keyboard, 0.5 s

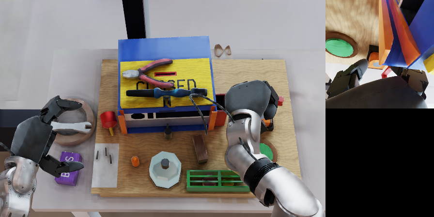R 188 824 400, 46 88 13, -25 -1 97, 43, tips -13 50 128, -14 101 126, -47 34 57. L -166 744 317, 89 41 20, -3 -38 92, 95, tips 36 23 118, 36 134 125, 51 33 44. Camera 892, -1 89 45, 100 1 0

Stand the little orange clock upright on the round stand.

R> d1 f7 w1
